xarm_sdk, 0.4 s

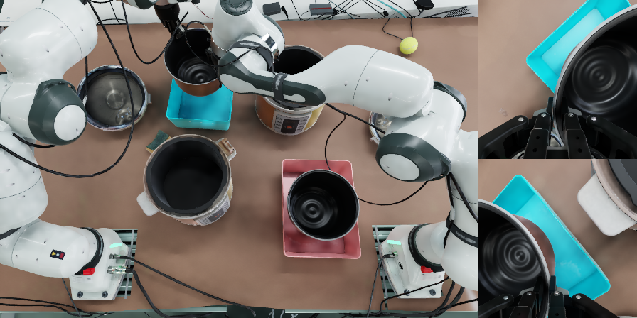R 544 102 242, 20 17 -97, -70 -67 -26, 13. L 692 256 250, 3 1 -100, -72 -70 -3, 12. Camera -35 32 1047, 33 1 -94, -1 -100 -2
right.set_servo_cartesian([543.6, 102.0, 242.1, -165.1, -1.0, -46.3])
right.set_gripper_position(120)
left.set_servo_cartesian([691.5, 255.7, 250.0, -178.5, -0.6, -45.9])
left.set_gripper_position(113)

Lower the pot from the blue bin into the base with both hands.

right.set_servo_cartesian([489.1, 100.1, 340.1, -165.1, -0.1, -46.4])
right.set_gripper_position(4)
left.set_servo_cartesian([638.8, 249.6, 337.2, -180.0, 0.1, -46.4])
left.set_gripper_position(0)
